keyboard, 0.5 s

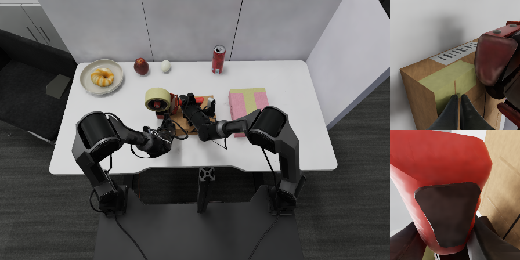R -43 802 544, -45 33 83, 0 93 -37, 32. L -95 862 464, 9 68 73, -1 -73 68, 0. Camera 934, 1 89 46, 100 -1 0

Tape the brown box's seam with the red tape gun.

R> d46 f1 w2 x32 L> s1
